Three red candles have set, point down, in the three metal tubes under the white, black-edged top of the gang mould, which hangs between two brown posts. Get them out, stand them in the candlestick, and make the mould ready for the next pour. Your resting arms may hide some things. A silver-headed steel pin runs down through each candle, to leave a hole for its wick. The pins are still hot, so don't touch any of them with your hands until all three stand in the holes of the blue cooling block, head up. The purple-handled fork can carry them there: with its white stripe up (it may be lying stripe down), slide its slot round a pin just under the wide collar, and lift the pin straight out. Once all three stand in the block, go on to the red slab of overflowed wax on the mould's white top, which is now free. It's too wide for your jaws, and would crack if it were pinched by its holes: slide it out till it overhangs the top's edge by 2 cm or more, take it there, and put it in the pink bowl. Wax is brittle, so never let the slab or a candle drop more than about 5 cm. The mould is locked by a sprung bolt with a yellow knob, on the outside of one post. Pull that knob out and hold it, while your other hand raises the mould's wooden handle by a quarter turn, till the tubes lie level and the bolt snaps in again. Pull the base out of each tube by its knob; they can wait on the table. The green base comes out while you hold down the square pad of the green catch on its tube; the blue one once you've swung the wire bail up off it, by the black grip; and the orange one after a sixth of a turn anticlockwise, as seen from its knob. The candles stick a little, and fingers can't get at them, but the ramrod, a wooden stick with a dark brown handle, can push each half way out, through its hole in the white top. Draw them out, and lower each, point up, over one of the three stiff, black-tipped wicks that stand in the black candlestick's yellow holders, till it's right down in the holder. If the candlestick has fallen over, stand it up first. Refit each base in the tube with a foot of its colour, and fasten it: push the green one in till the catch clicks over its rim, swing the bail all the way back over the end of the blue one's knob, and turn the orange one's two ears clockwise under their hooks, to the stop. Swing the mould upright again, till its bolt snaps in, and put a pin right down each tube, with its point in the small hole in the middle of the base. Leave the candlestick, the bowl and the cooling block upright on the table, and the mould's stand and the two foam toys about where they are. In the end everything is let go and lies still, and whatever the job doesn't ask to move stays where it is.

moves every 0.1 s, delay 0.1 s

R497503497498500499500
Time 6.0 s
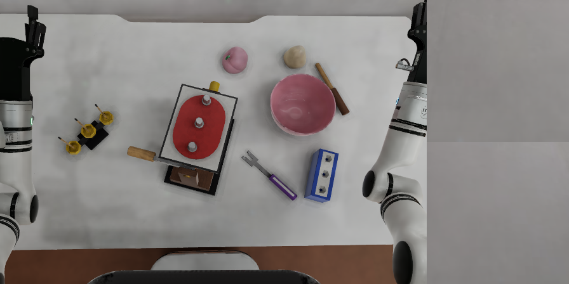C574 R599614342521457588597499476058e570609236 L422618336506460591600501493058e427610230

R494506493495499499500
R489515485490498498500
R486519479487497497500
R479528470481494495495
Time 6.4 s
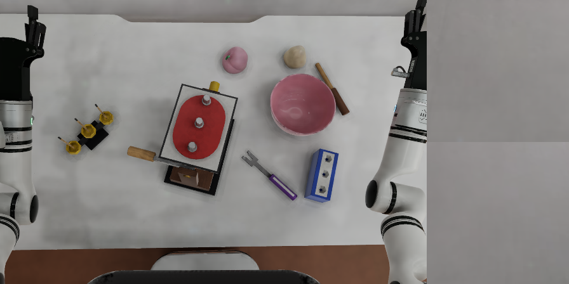C574 R595617339518465592598494479058e569613222 L422618336506460591600501493058e427610230

R473534464476492494495
R470540457471492492493e515487424
R468543454468490490500e528477431
R467545452467488491494
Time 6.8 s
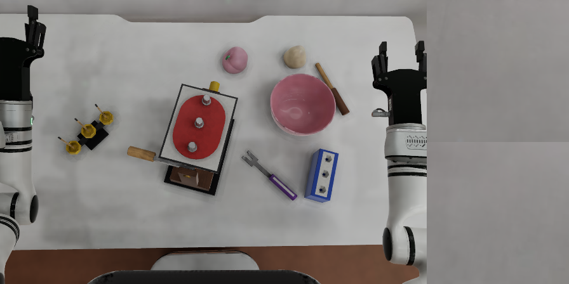C574 R582631325503499600598480496051e572612195 L422618336506460591600501493058e427610230

R469543452467489489500
R468542454468488490494
R468542454468487491500
R469543455467486490494
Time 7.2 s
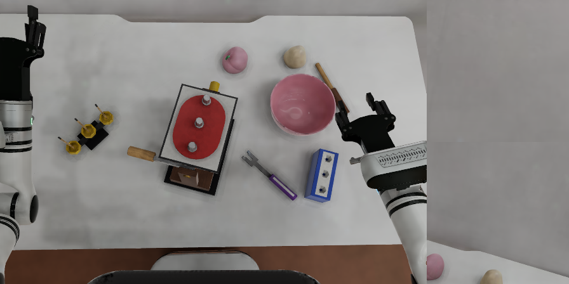C574 R568649306490545589593473524044e588601184 L422618336506460591600501493058e427610230

R467542457468485491500
R467543457469485492494
R469545457469485492495e512505563
R472545461471484493493
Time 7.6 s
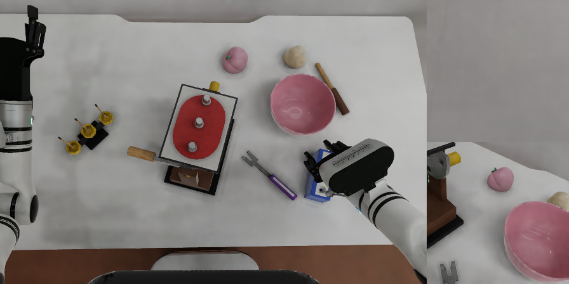C574 R556666290483578561584480550038e603596197 L422618336506460591600501493058e427610230

R475546464473485495495
R484535475480489497500
R490525485486492498500
R496512494494496499500
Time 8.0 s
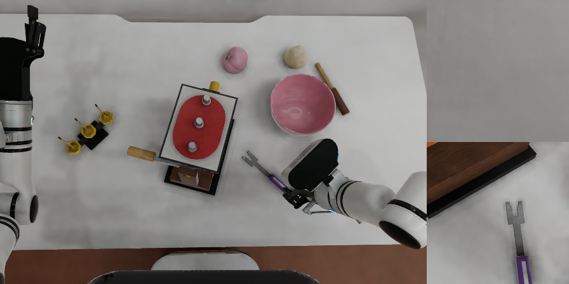C574 R547684274481596522570498571031e602598220 L422618336506460591600501493058e427610230

R498503498
hold
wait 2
R498503501
R496504503
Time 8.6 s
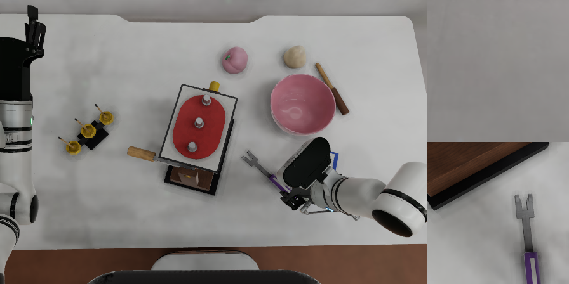C574 R546686273481597518569500573031e601598223 L422618336506460591600501493058e427610230

R497504503
R496503504
R496504504
R495504504
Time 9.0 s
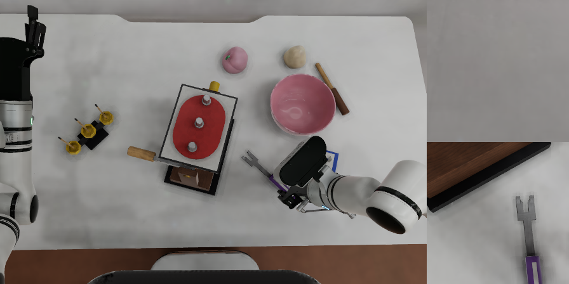C574 R545688274481597518569500573031e599599224 L422618336506460591600501493058e427610230

R496504504
R496504504
R496504504
R495504504
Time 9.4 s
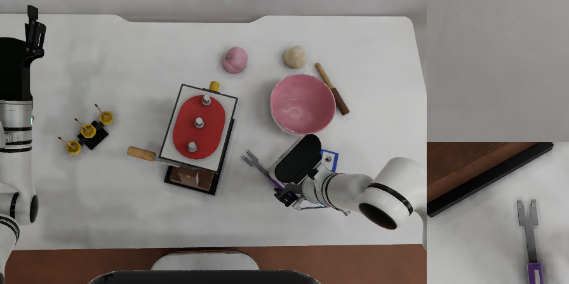C574 R544689275481597518569500573031e598600225 L422618336506460591600501493058e427610230

R495504504
R496503504
R496504504
R496505504
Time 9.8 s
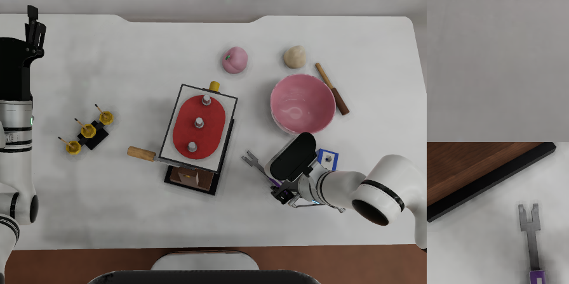C574 R542691277481597518569500573031e596601227 L422618336506460591600501493058e427610230

R496504503
R497504503
R497504503
R498504502
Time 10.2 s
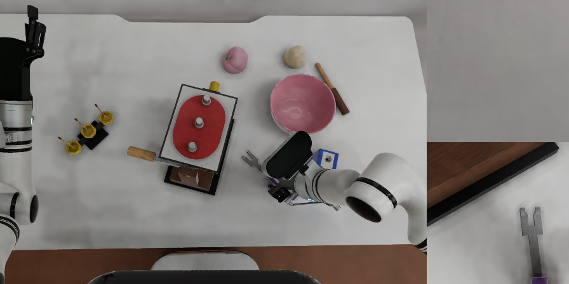C574 R541693278481597518569500573031e595602228 L422618336506460591600501493058e427610230

R498504501
R499504501
R499504501
R500504501
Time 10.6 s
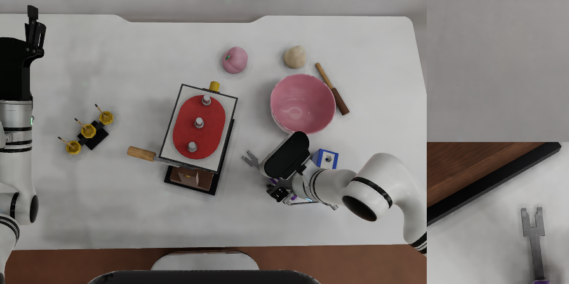C574 R540695278481597518569500573031e594602228 L422618336506460591600501493058e427610230

R500500500
hold
R501499500
hold
R500500500500500500469
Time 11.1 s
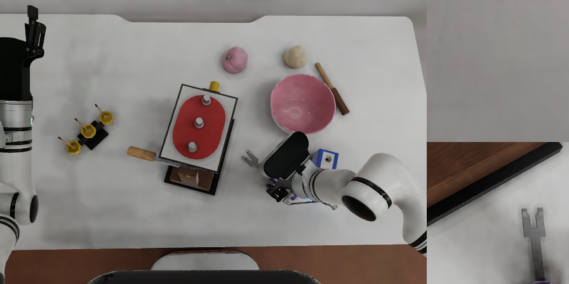C574 R540695278481597518568500573031e594602228 L422618336506460591600501493058e427610230

R501500500500500500469
R501500500500500500481
R501500500500500500485
R500500500500500500485
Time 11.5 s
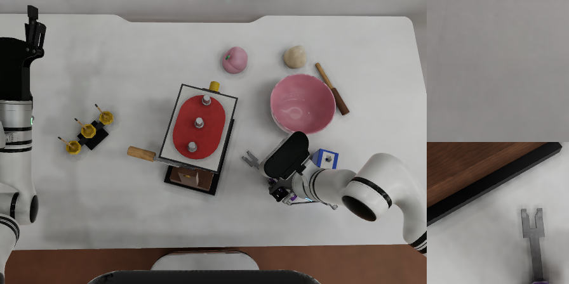C574 R540695278481597518568500573015e594602228 L422618336506460591600501493058e427610230

R500500500500500500485
R500490500
R500480500
R501463505500495500490
R502451508500490499490
R504440513501486499490
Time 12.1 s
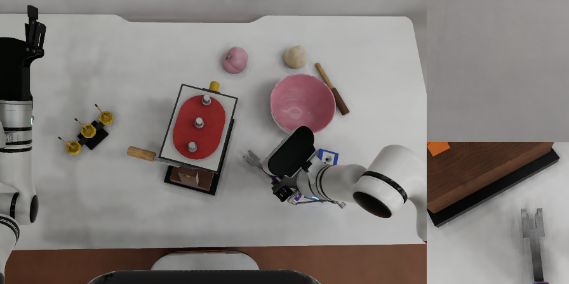C574 R540687277480597516567501575015e596600230 L422618336506460591600501493058e427610230

R504436513501483499490
R500435513501481499490
R494435511501481500490
R484444505501483500490
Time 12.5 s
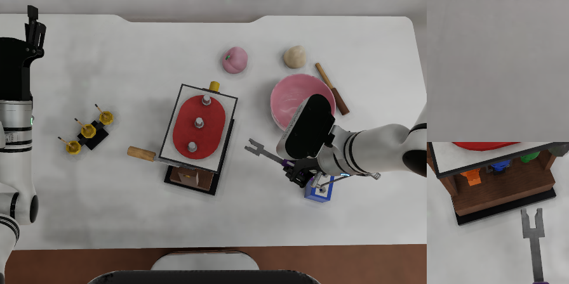C574 R541660281478597510545501589015e602585243 L422618336506460591600501493058e427610230

R477454501501485500490
R467472494501489500490
R462484492502493501490
R466496488501494501490
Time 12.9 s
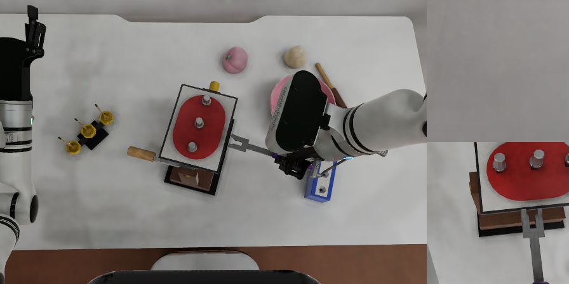C574 R531644281476597507529500596015e598576254 L422618336506460591600501493058e427610230

R474501491500497501490e484501513
R487502495e491499507
R494500499
hold
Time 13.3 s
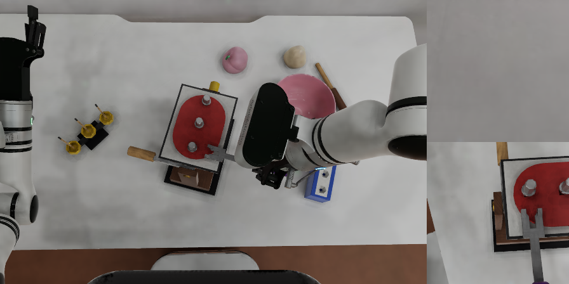C574 R523644278475597506526501597015e593577259 L422618336506460591600501493058e427610230

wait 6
R495503502
R490507504
R487508504
R486506504
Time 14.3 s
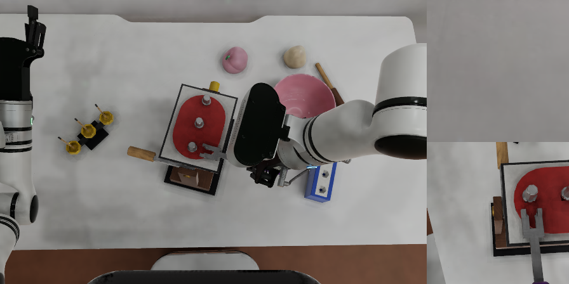C574 R520646279475597506526500597015e590578260 L422618336506460591600501493058e427610230

R485503504
R485501504
R486500504
R488500504
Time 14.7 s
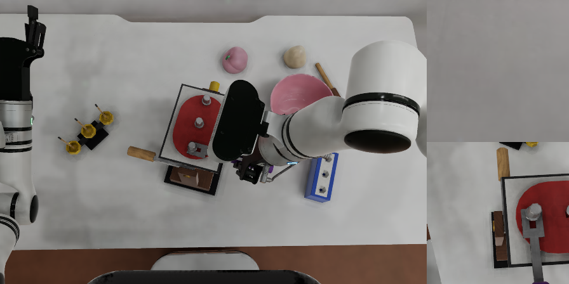C574 R514647280475597506526500597015e585578262 L422618336506460591600501493058e427610230

R493495502
R498489500
R500478500
R501470502
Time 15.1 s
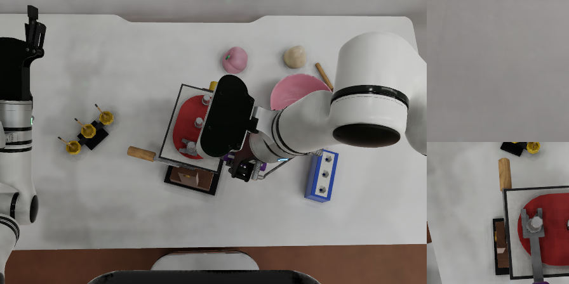C574 R512644280475597506526501597015e582576265 L422618336506460591600501493058e427610230

R501460502
R501453502
R500449502
R501449502
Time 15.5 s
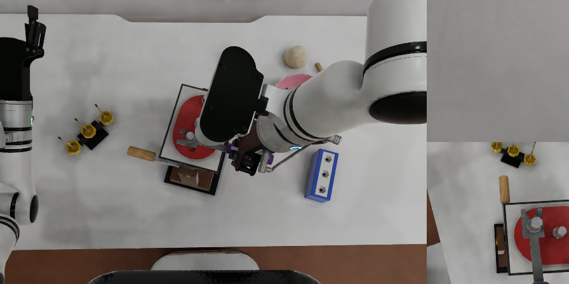C574 R512628280475597506526501597015e581567268 L422618336506460591600501493058e427610230

R501458502
R501468503
R501484502
R501494502
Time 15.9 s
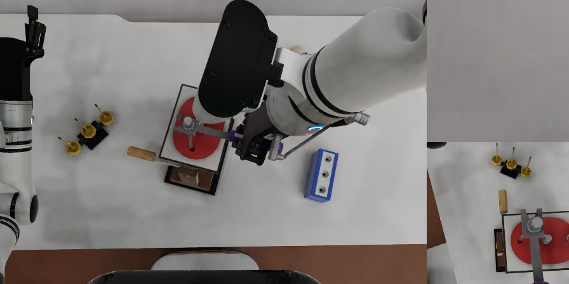C574 R512613281475597506525500597015e579557271 L422618336506460591600501493058e427610230

hold
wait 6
R508499500
R516498500
R530503498
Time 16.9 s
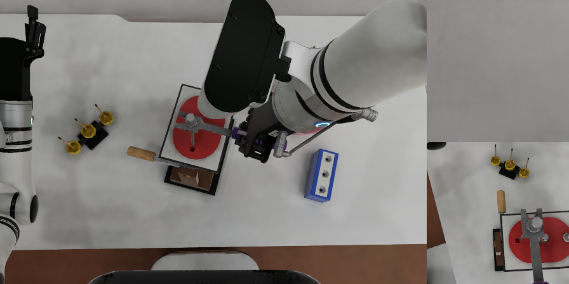C574 R514612281475596506525500597015e581557270 L422618336506460591600501493058e427610230

R539508497
R549517494
R553523492500502499490
R553528490
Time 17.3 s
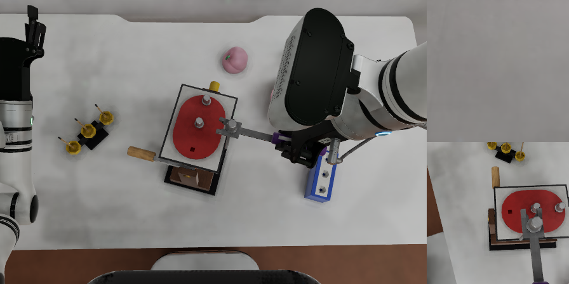C574 R527614280474596507524500597016e593560264 L422618336506460591600501493058e427610230

R551530490
R550532489
R550534488
R548535487e526513442
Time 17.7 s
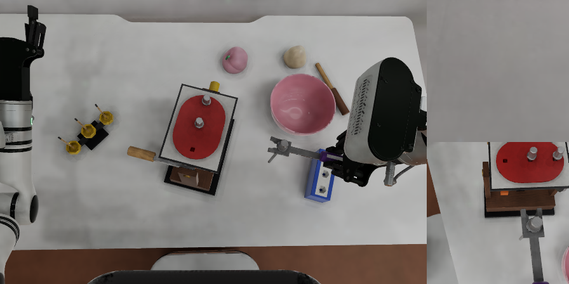C574 R547626276475597507524499597016e609568246 L422618336506460591600501493058e427610230

R548536486499503500490e520510442
R547537486499503500490
R546537485499503500490
R539533487499503500490
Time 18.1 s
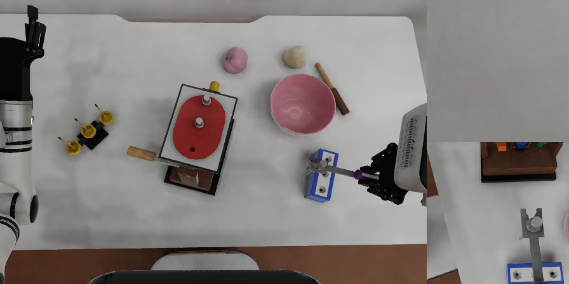C574 R569641271475597508524499597016e617573223 L422618336506460591600501493058e427610230

R533529488499503501490
R522521492
R516515493
R506507497
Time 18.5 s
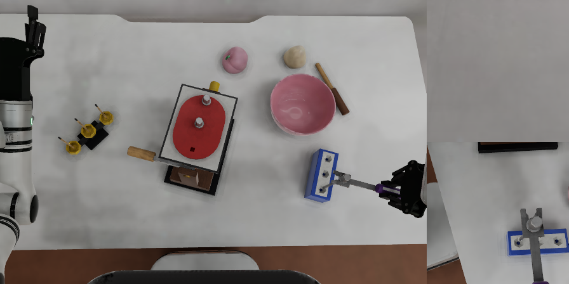C574 R581651267475597507526499596016e617576211 L422618336506460591600501493058e427610230

R502503498
hold
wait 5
R498504500
R497507501
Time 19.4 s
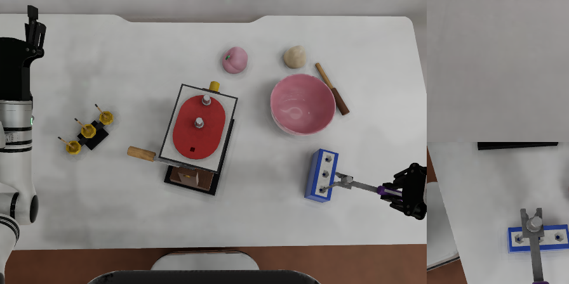C574 R582653267475596508527500596016e617577210 L422618336506460591600501493058e427610230

R497511500
R499514501
R500518500
R501521500
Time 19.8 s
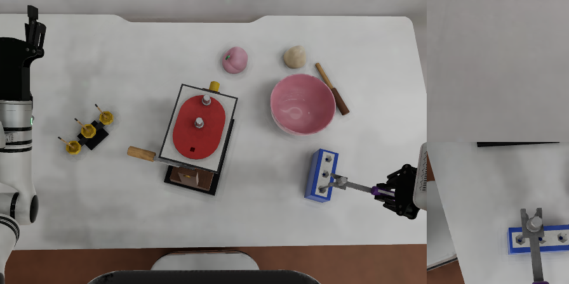C574 R581658267475596508527499596016e616579210 L422618336506460591600501493058e427610230

R501522499
R501521499
R500517499
R500514499
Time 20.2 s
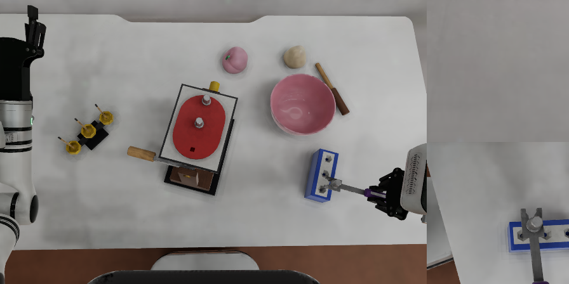C574 R582666267475596508527499596016e614583209 L422618336506460591600501493058e427610230

R509508497
R519503494
R525497496
R525494499
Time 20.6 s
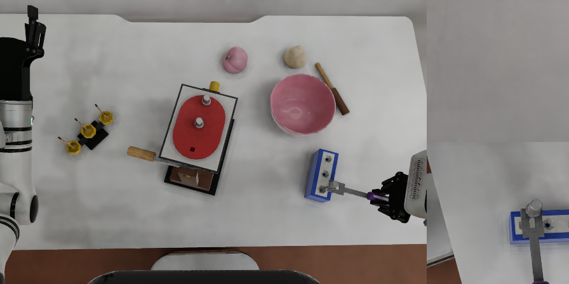C574 R585669266474596507526499597016e614584208 L422618336506460591600501493058e427610230

R519485511
R514477521
R496470531
R480468532
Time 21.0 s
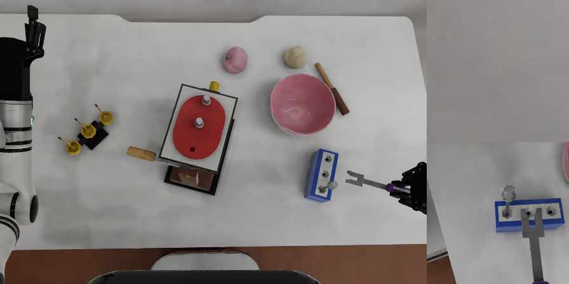C574 R592662271475596507528500596016e616579213 L422618336506460591600501493058e427610230

R461466533
R451465532
R445467530500497500490
R442469529500496500490
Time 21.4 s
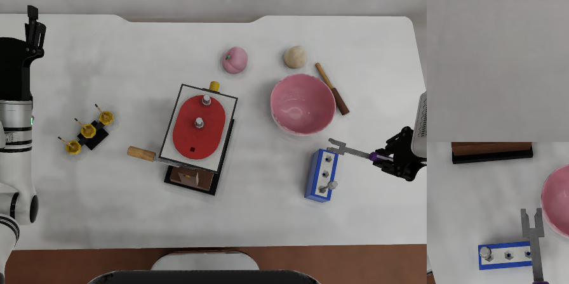C574 R577649284475597507529501596016e614576228 L422618336506460591600501493058e427610230

R438474525501497500490
R435477522501497500490
R433487514501497500490e468495545
R431495509e464498541
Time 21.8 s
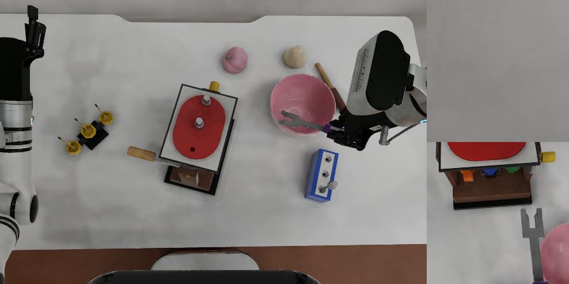C574 R552640293474596507528501596016e605575248 L422618336506460591600501493058e427610230

R436508498500497499490
R440517491
R458519488
R472515490
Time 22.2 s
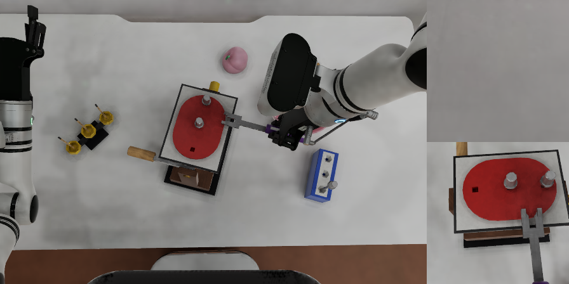C574 R528644292475597506526501596015e592577259 L422618336506460591600501493058e427610230

R488508496
R495502498
hold
hold
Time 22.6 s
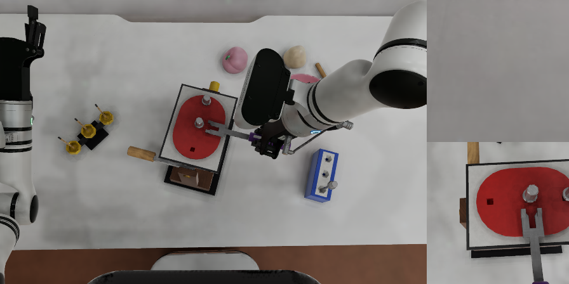C574 R523647290475597506525501597016e588580260 L422618336506460591600501493058e427610230

hold
R495500502
R490501503
R485501503
R484501503
R485500503
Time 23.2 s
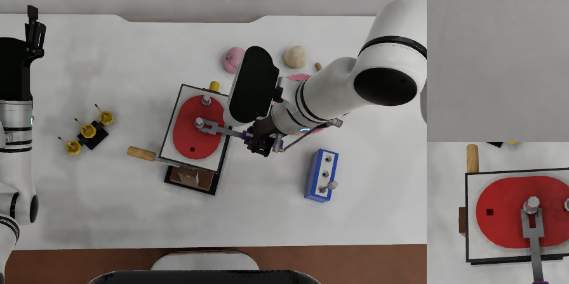C574 R519647291475597506526500597016e585580262 L422618336506460591600501493058e427610230

R487500503
R493496502
R498492501
R500486500
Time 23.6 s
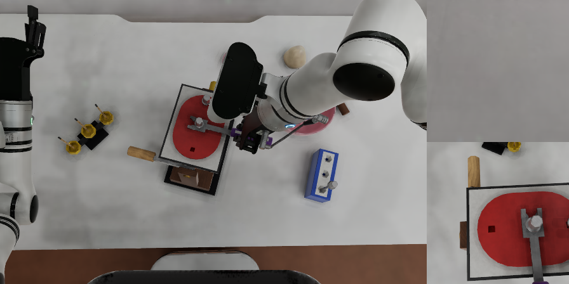C574 R515646292475597506525500597016e581579264 L422618336506460591600501493058e427610230

R500481501
R500470501
R501460501
R500453502
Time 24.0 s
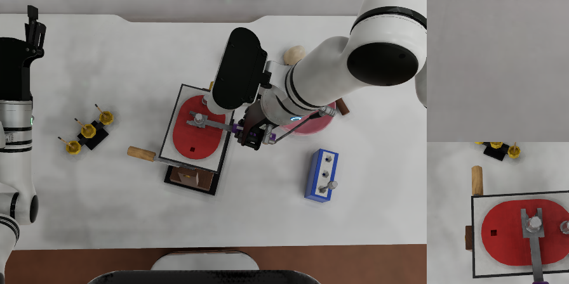C574 R515639291475597505526501597016e581575266 L422618336506460591600501493058e427610230

R500451502
R500457502
R501463502
R508474500
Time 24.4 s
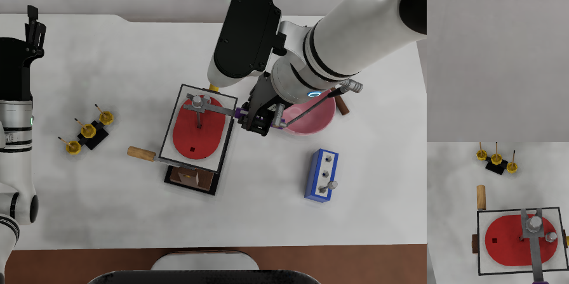C574 R515619292475597506525501597016e580564270 L422618336506460591600501493058e427610230

R514483499
R528494495
R539500492
R550509489e546505473
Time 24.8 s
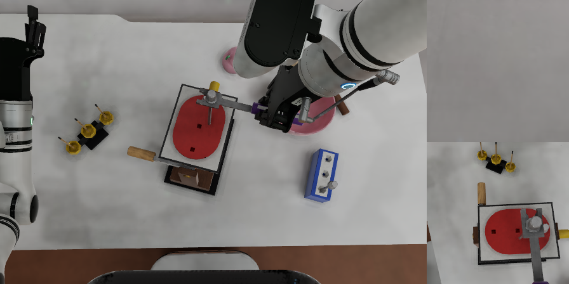C574 R520613291475597506525500597016e583560269 L422618336506460591600501493058e427610230

R554515488e550507465
R556521488500502500490
R554525488
R553530487
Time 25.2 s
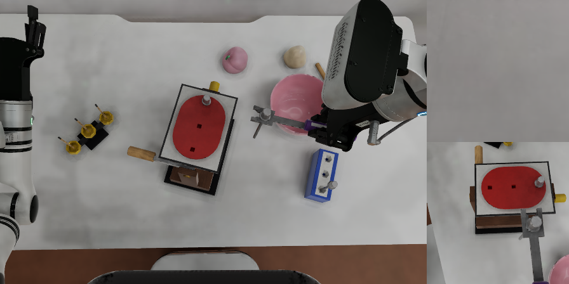C574 R543620286474596507524500597016e602564255 L422618336506460591600501493058e427610230

R551532488
R549534488
R548536488499503500490
R547538488499503500490
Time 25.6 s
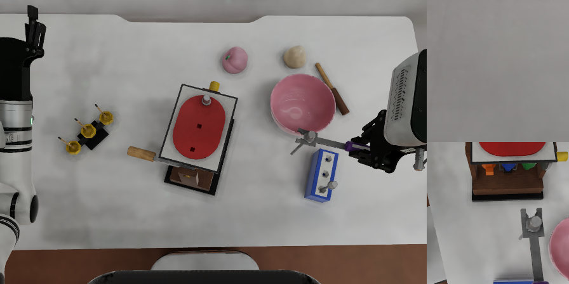C574 R562633281474596507524500597016e613571237 L422618336506460591600501493058e427610230

R545538488499503500490
R538535489
R532531491
R522523493
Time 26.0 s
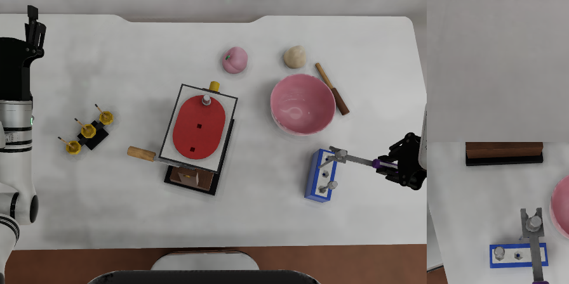C574 R578646278475597507525500597016e616576223 L422618336506460591600501493058e427610230

R515516494
R506507497
R502503499
hold
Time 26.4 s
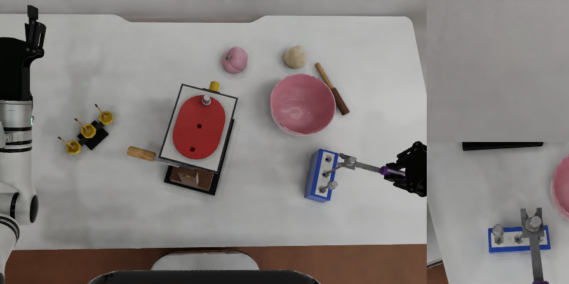C574 R584652276475597507527500596016e616578219 L422618336506460591600501493058e427610230

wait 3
R500504500
R500507500
R500511499
R500514499
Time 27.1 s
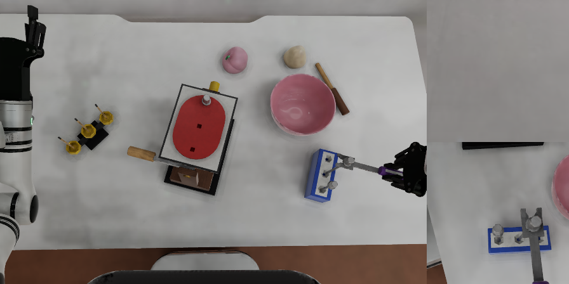C574 R584654276475596507526500596016e615579219 L422618336506460591600501493058e427610230

R500519499
R500521500
R499522499
R499521499
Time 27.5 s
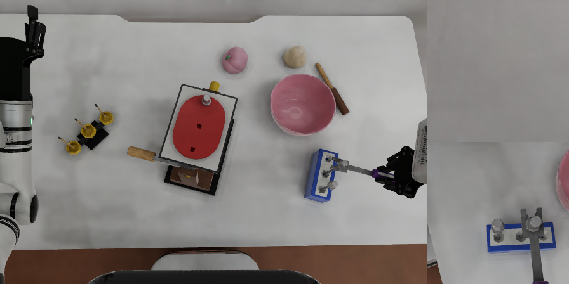C574 R584662276475597507526500596016e614582218 L422618336506460591600501493058e427610230

R499518499
R500515499
R510508497
R519503494
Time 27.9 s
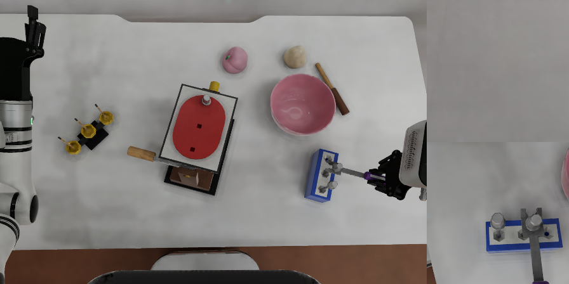C574 R584668276475596507526500596016e612585218 L422618336506460591600501493058e427610230

R525497496
R525493499
R520484511
R515477521
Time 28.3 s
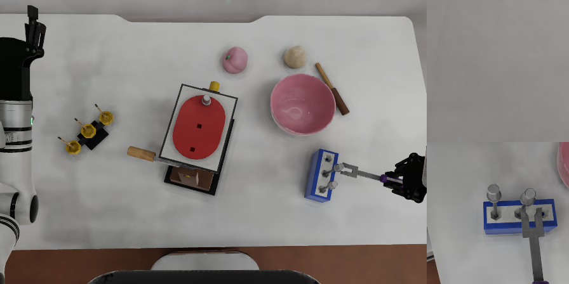C574 R593667275474596506526501596016e614583218 L422618336506460591600501493058e427610230

R495470532
R480467534
R461465535
R452466534
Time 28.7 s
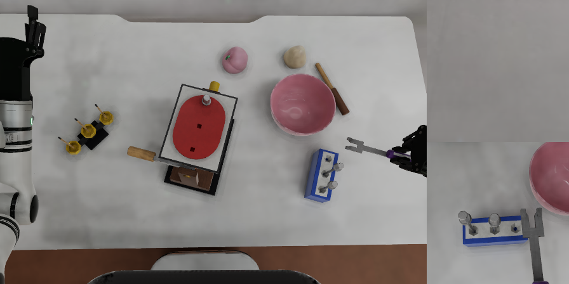C574 R589656287474596506528501596016e613578229 L422618336506460591600501493058e427610230

R446468532501497499490
R443469530501497500490
R440473527
R437477525
